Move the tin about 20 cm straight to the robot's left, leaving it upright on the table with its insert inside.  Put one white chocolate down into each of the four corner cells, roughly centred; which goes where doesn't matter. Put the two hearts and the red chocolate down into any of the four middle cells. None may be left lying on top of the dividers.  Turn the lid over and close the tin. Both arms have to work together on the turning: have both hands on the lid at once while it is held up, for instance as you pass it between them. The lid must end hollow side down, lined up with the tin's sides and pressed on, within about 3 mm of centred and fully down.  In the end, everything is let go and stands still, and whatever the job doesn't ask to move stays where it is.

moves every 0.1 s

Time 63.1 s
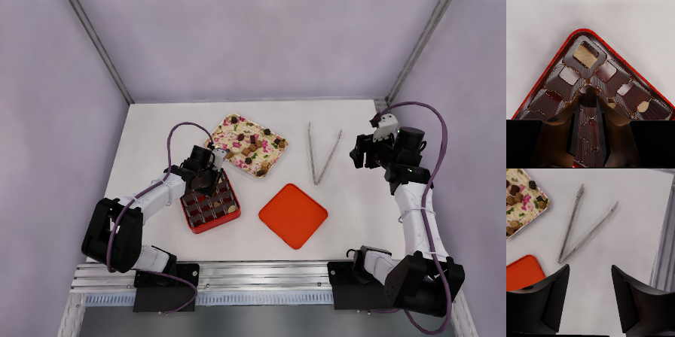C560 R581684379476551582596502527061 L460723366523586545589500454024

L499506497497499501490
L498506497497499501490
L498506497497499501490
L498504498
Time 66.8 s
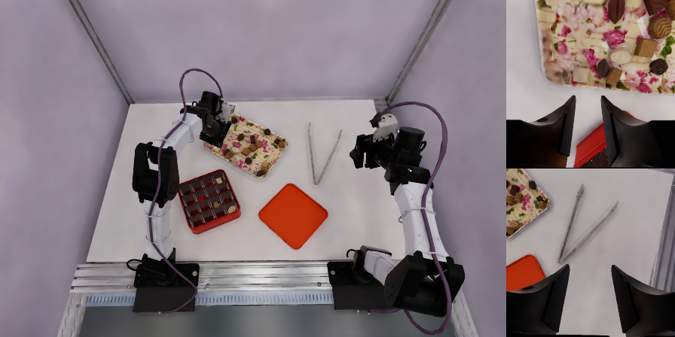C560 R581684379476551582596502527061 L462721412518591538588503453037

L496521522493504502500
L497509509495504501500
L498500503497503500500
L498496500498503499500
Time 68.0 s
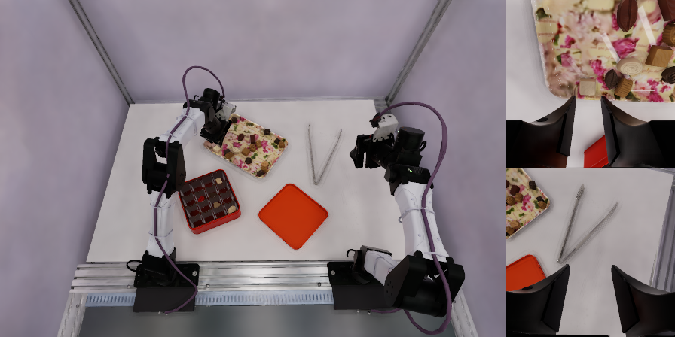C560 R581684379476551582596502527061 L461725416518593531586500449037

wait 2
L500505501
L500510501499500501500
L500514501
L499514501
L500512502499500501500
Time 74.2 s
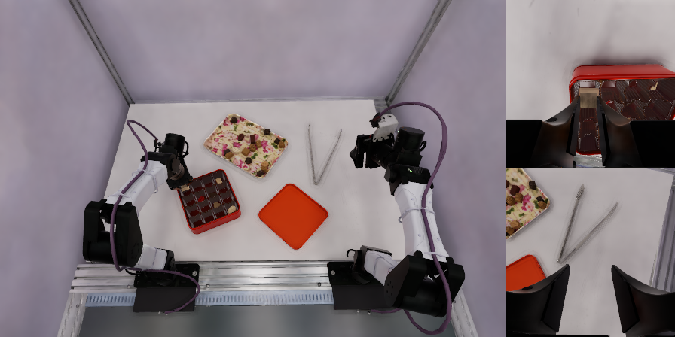C560 R581684379476551582596502527061 L434719368487592537592497539024

L501516498494500501490
L501515498494500501490
L501515498494500501490
L501516498494500500490
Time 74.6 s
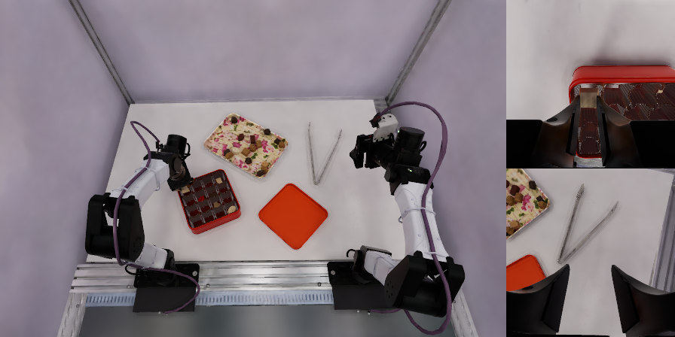C560 R581684379476551582596502527061 L434722367487593533592499539024

L501513499495500500490
L501510499496500500490
L501508498497500500490
L501506499
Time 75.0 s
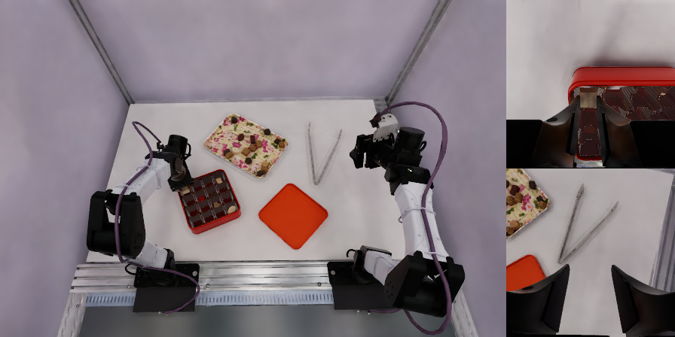C560 R581684379476551582596502527061 L434723367487594532592500539024

L501506498
L501506498497500500490
L501506498497500500490
L501505498
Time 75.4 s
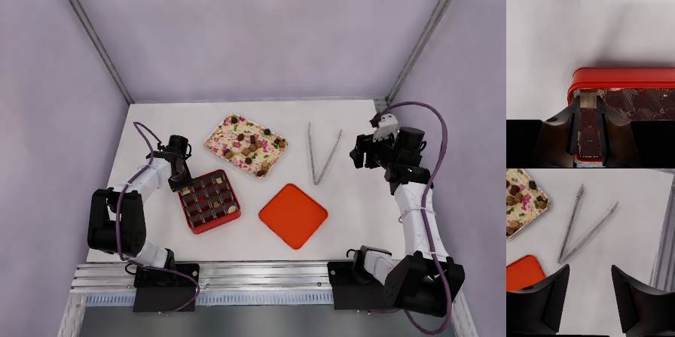C560 R581684379476551582596502527061 L434725367486594530592501539024

L501502499
hold
hold
hold
L501499500500501500514
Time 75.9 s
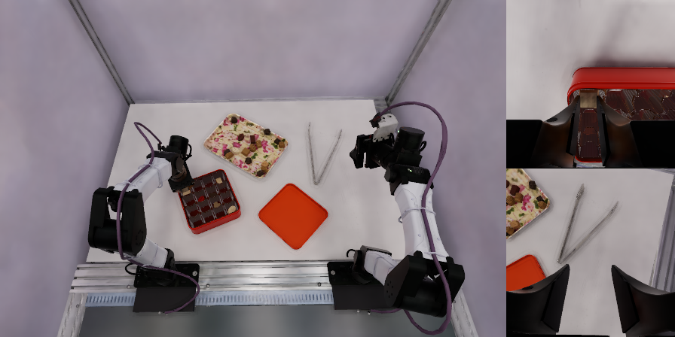C560 R581684379476551582596502527061 L434725367486594530592501539025

L501499500500501500505
hold
hold
hold
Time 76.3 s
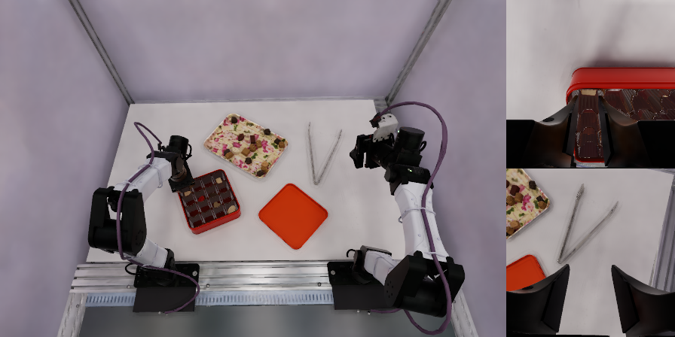C560 R581684379476551582596502527061 L434725367487594530592501539029

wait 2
L500490499503500500500
L500482500505500499500
L499468500510500499500
L499457501514500498500
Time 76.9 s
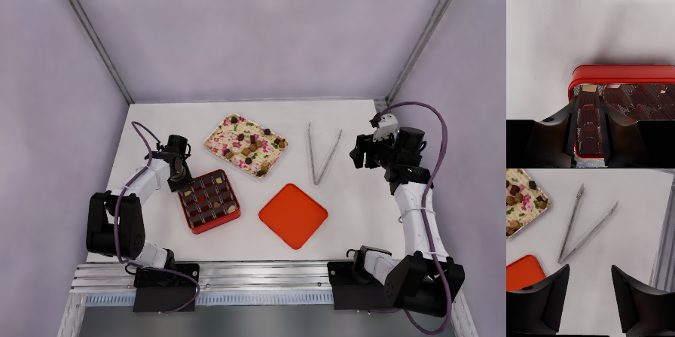C560 R581684379476551582596502527061 L434721367487593533592499539029

L507452509514497500500
L514454517511493502500
L529472535508490504500
L540489548507487505500
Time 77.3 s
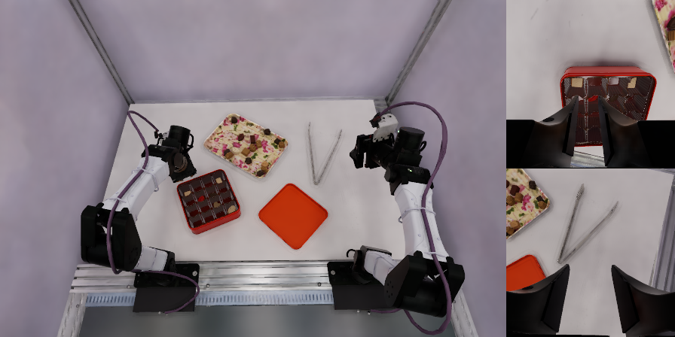C560 R581684379476551582596502527061 L440708373485588544591495541029

L545507554506485505500
L545512556507483506500
L544506559510482505500
L544501562512482505500
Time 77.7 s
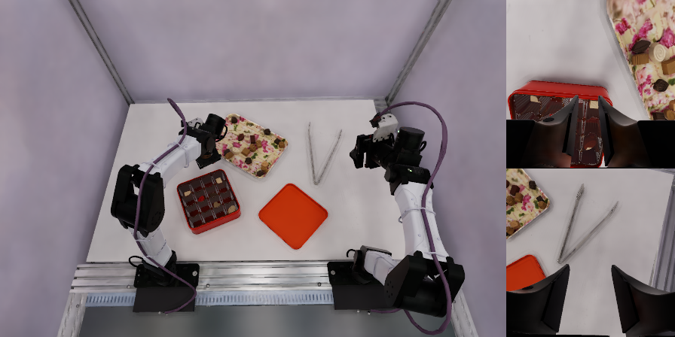C560 R581684379476551582596502527061 L456714390476586544586499550029

L544503561512481505500
L542509557511481506500
L537518548509483507500
L531525540507484507500
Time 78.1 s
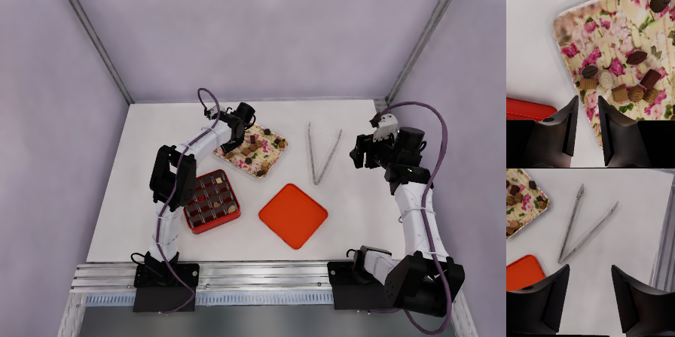C560 R581684379476551582596502527061 L472719409466581548579496561029

L519522528506487506500
L511517520505489505500
L501506509504492504500
L498496506504494503500
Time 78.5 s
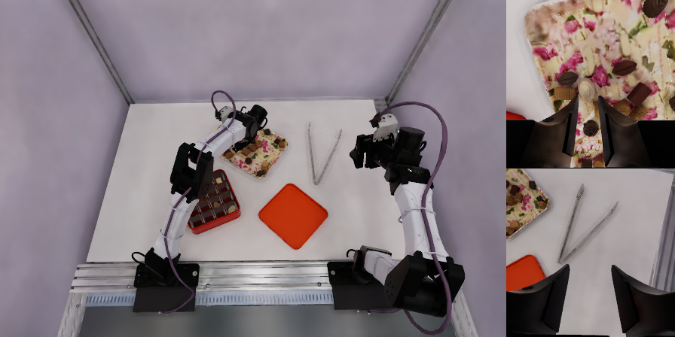C560 R581684379476551582596502527061 L477726415460579547574497568029

L497493503503496503500
L498493503503498503500
L499495502503498503500
L498498501502499503500
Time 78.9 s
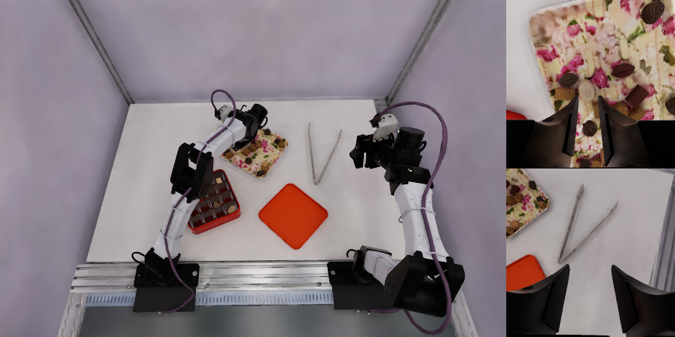C560 R581684379476551582596502527061 L477725415458578547572497569029

hold
hold
hold
hold
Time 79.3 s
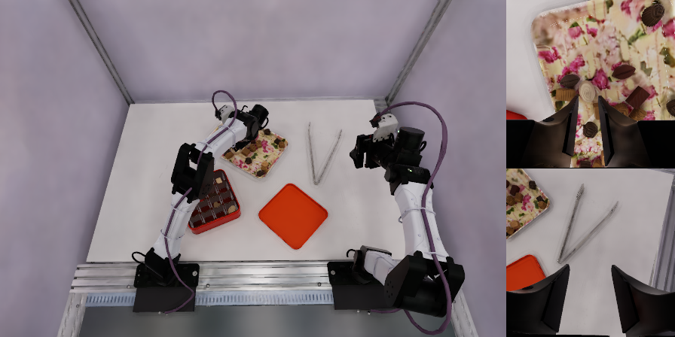C560 R581684379476551582596502527061 L476725415456576548572498569029

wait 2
L501506500499500500500
L501511500
L501515499498500501500
L500513499
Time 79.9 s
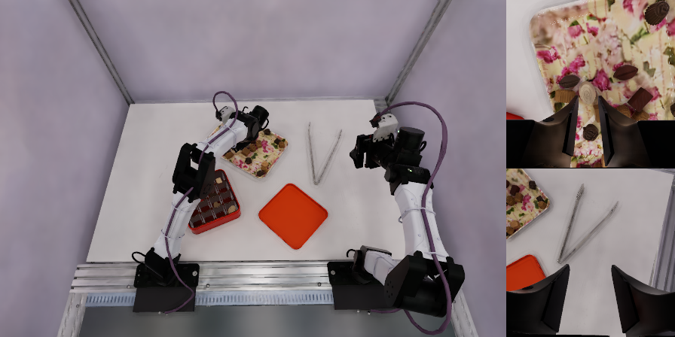C560 R581684379476551582596502527061 L476727415456577547572499569029

L501511500
L501509500499500500500
L501510501
L501512501499500500500
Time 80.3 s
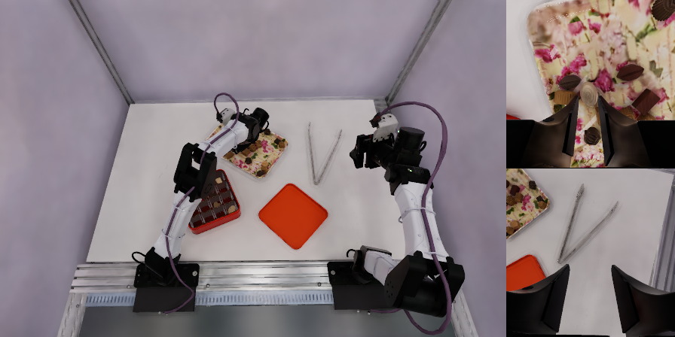C560 R581684379476551582596502527061 L476730415455577545572501569029

L501512501
L502508501
L502505502
L501503502
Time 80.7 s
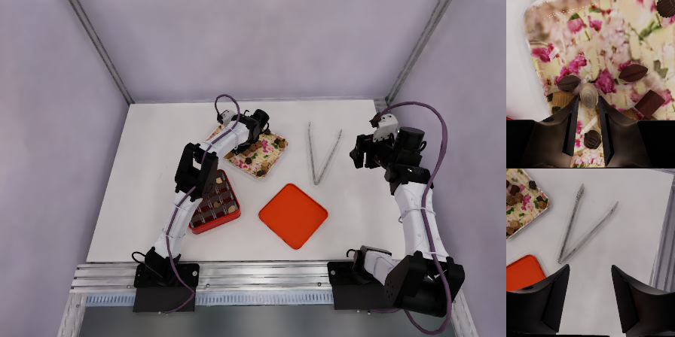C560 R581684379476551582596502527061 L476732415455577545572502569029

L501503501
L501503500
L501503500
L500503500
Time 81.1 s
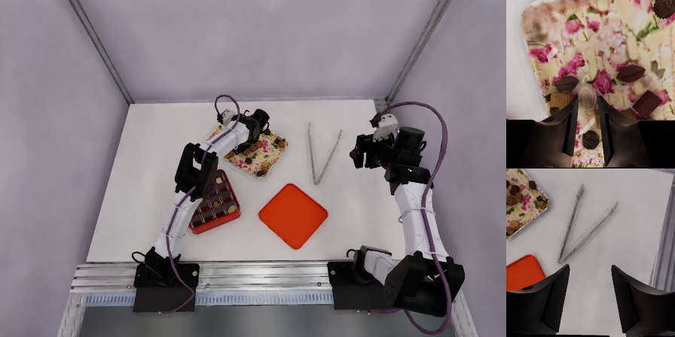C560 R581684379476551582596502527061 L477731415455577546572501569029

L500504499
L499504498
L499503498
L499501498
